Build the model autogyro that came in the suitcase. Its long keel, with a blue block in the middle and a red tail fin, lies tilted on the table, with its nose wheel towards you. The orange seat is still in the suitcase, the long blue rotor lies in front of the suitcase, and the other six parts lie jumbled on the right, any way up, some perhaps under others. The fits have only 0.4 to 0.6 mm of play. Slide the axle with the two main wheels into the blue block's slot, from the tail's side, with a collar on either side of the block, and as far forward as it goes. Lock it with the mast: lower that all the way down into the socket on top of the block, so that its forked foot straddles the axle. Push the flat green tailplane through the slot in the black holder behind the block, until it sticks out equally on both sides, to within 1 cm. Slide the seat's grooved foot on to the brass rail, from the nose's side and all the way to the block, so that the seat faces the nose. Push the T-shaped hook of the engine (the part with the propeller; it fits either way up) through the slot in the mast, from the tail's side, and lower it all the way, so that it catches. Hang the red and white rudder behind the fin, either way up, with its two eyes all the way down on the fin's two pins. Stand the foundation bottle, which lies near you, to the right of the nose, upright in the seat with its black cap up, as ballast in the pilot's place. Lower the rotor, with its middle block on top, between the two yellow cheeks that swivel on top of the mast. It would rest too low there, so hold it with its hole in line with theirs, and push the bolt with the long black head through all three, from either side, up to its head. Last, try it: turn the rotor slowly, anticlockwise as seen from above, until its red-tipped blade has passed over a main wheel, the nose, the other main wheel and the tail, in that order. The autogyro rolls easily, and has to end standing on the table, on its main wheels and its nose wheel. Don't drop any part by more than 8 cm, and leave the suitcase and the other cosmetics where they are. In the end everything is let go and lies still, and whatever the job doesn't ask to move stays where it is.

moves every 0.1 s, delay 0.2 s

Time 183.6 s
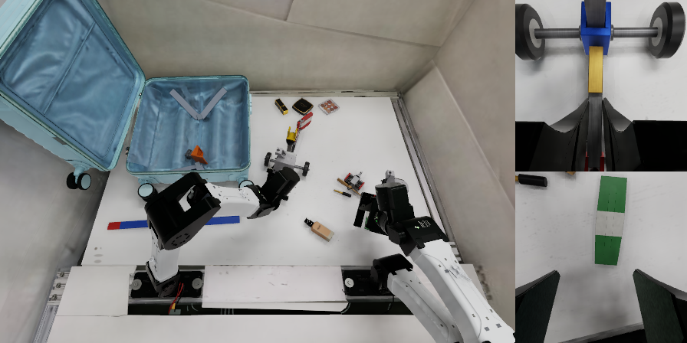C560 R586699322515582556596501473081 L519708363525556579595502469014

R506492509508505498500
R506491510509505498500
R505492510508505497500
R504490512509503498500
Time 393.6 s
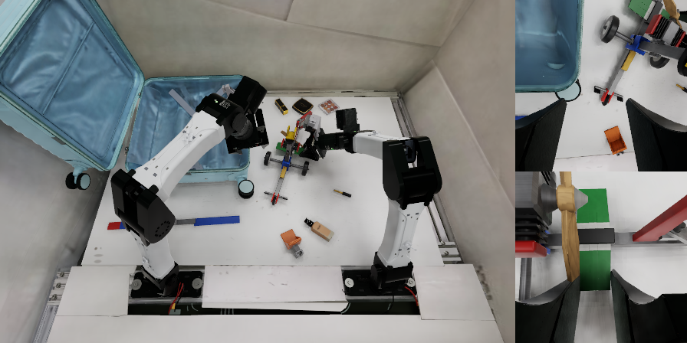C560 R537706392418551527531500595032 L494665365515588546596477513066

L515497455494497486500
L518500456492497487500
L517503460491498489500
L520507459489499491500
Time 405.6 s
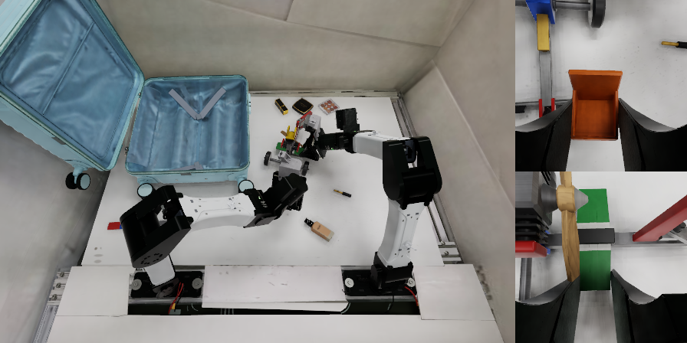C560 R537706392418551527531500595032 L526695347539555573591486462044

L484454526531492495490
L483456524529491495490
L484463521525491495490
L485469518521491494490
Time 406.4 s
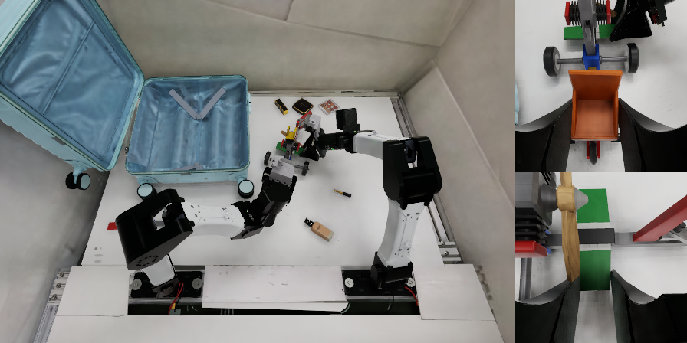C560 R537706392418551527531500595032 L518687355532527591594504466044

L497501508505496495490
L497499508505497494490
L497499508505497495490
L497500507504497495490
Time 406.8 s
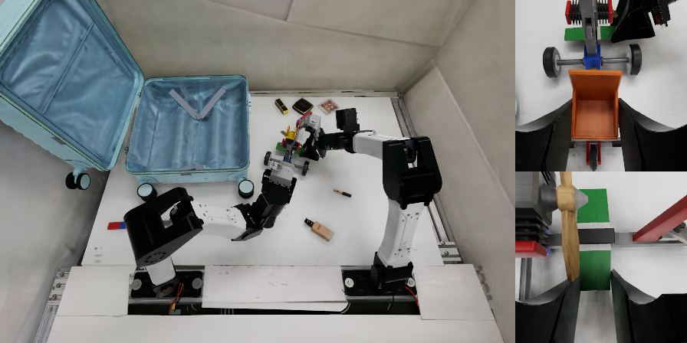C560 R537706392418551527531500595032 L518690356531524592594504467044

L497500507504497495490
L496497507504497495490
L496495507504497495490
L496493507504497495490
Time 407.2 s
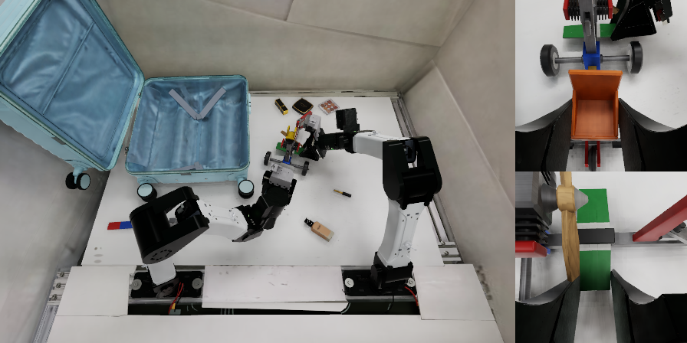C560 R537706392418551527531500595032 L518693356531524592594504467044

L497492507504497495490
L496493507503497495490
L496494506503497496490
L497494505503497496490
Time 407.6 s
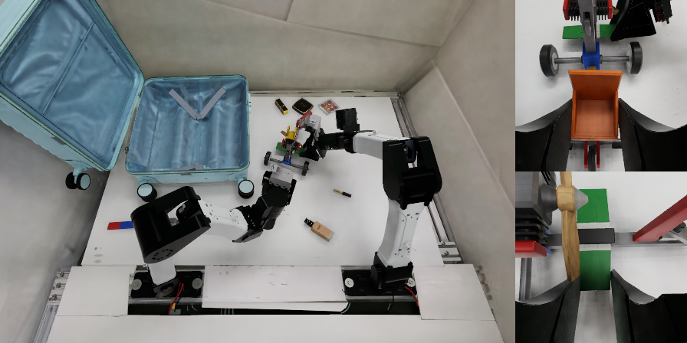C560 R537706392418551527531500595032 L518692356531523592594504467044

L498495504502498497490
L499495503502499497490
L499496502
L499498501
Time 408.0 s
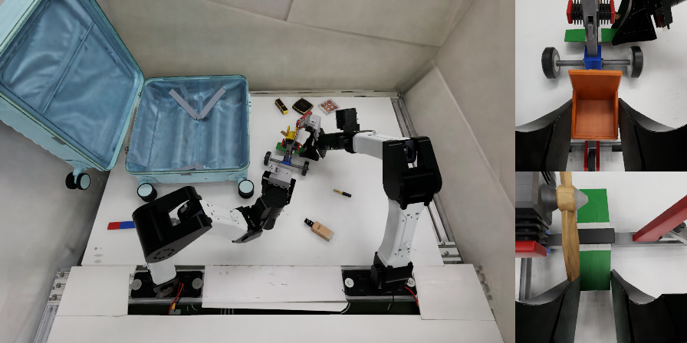C560 R537706392418551527531500595032 L518691357531520593595502468044

hold
hold
hold
hold
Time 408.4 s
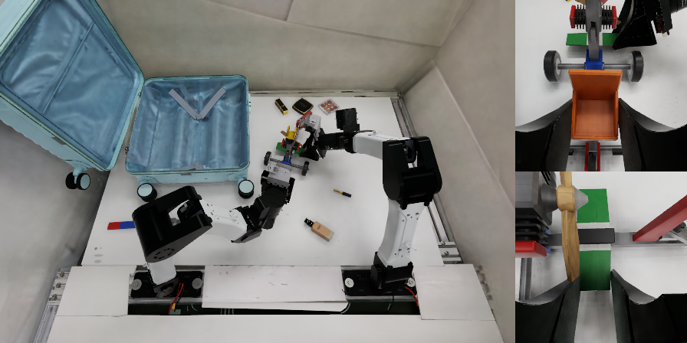C560 R537706392418551527531500595032 L518691357530519593595501469044

L500504503
L500506505499499500490
L501508507
L503508507
L505505507500500497490
L506501508501500496490
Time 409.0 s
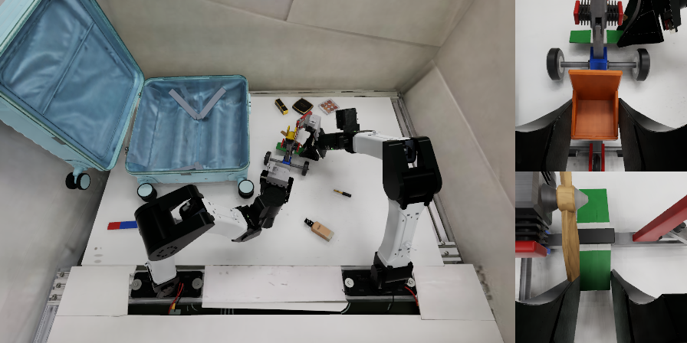C560 R537706392418551527531500595032 L516694359528520594596503470044

L508498508501501495490
L508496506501501496490
L508495504500502497490
L509495502500502497490
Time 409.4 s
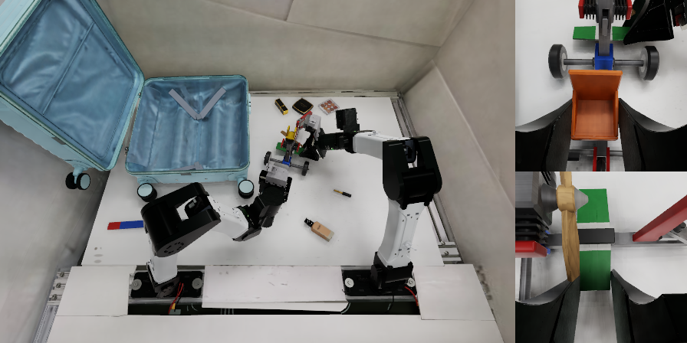C560 R537706392418551527531500595032 L515695361527520594596502472044

L509495501500502497490
L509495501500502497490
L509495501500502497490
L509495501500502497490
L508496501
L506498501
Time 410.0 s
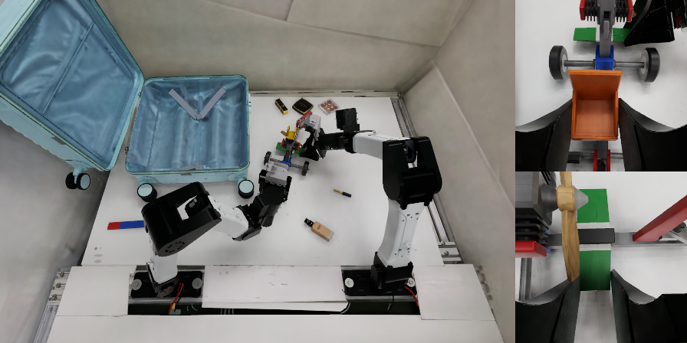C560 R537706392418551527531500595032 L516695361528519594596501472044

L503500500
hold
hold
hold
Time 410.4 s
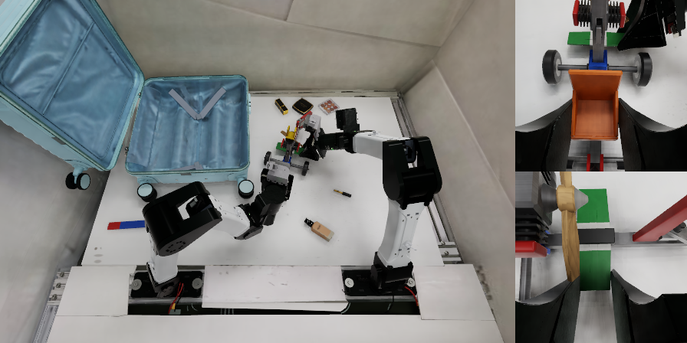C560 R537706392418551527531500595032 L518694361529519594596499471044

L501501498
L502502497500501501490
L502502497
L500501499
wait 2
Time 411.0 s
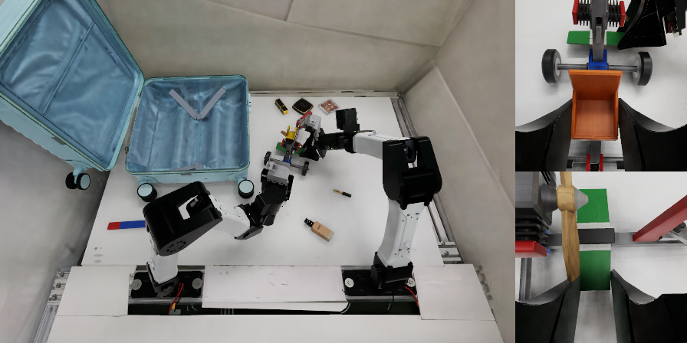C560 R537706392418551527531500595032 L518695361529519594596499471044

hold
R500500498
R499500497
R499500495
R498501493
R497500491
R496499488
R497499489
R497500490
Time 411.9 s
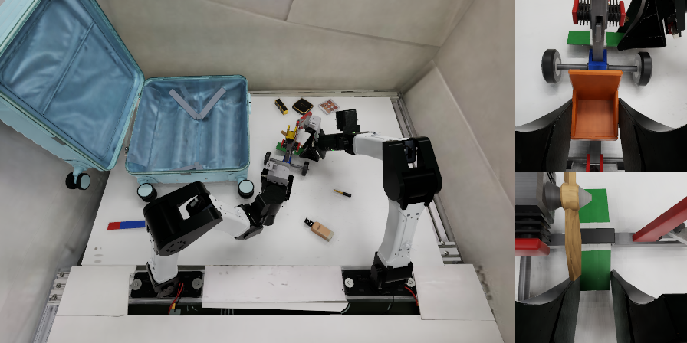C560 R537706392418550528531498595032 L518695361529519594596499471044

R497500492
R497500493
R497500493
R497500493
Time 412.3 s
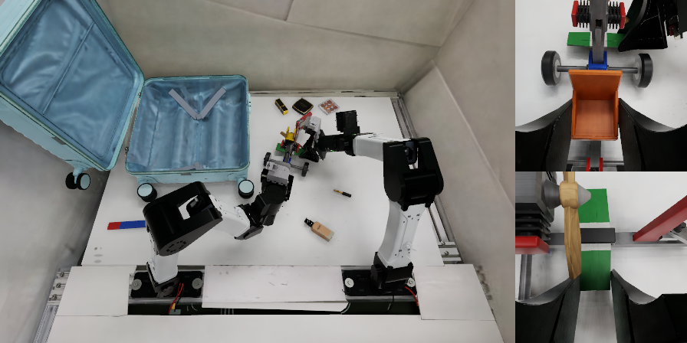C560 R537706391418550528531498595032 L518695361529519594596499471044

R498500494
R498500495
R498500495
R498501495
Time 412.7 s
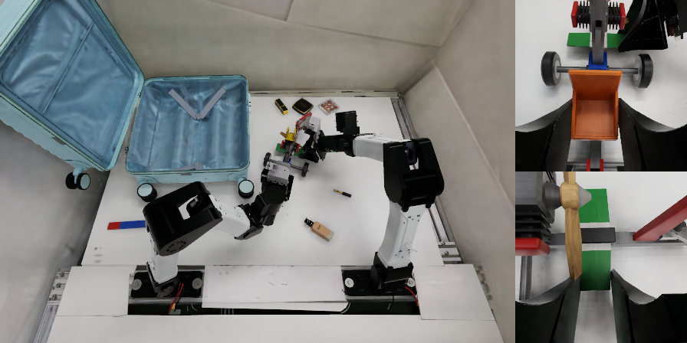C560 R537706391419551528532498595032 L518695361529519594596500470044

R498501495
R498500495
R498500495
R498501496
R498501496
R498501496
R498500496
R498501496
R498500496
R498500497
R498500497
R499500498
R498500498
R498500498
R499500498
R499500498
R499500498
R499500498
R499500498
R498500496
R497500494
R497500493
R497500493
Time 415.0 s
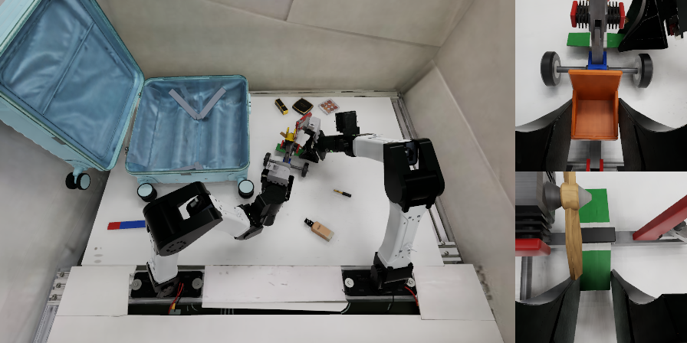C560 R537706390419551529532498595032 L518695361529519594595500470044

R497500495
R501500503 L499498501
R505499509503503499490 L499498501
R505500509503503498490 L499498501
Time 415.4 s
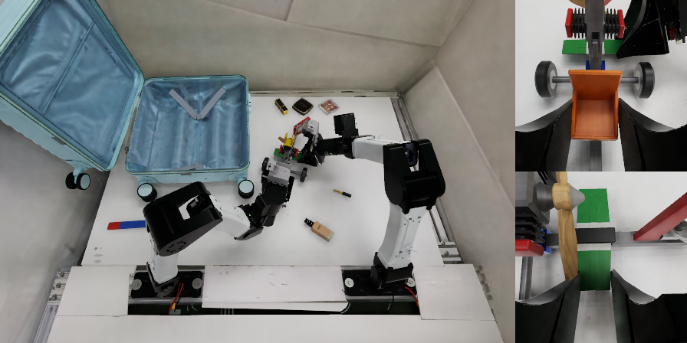C560 R535706386417550523529503596032 L518695361530520593595500469044

R505499509503503499490 L500498501
R504499509503503498490 L500498501
R504499509503503499490
R504499509504503498490
R504499509504502498490
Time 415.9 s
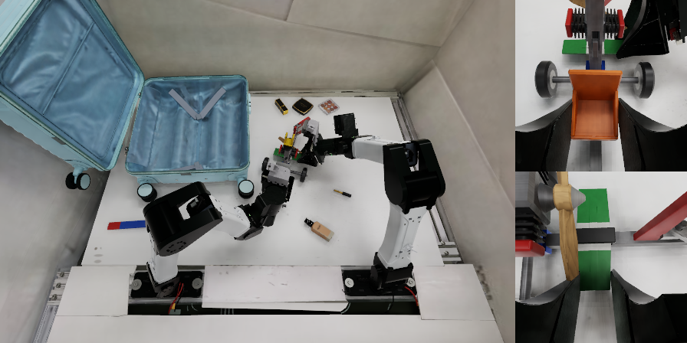C560 R535706386417550523529504596032 L518695361530520593595500469044

R504499509504502498490
R504499508504502498490
R504499508504502498490
R504499508503502498490
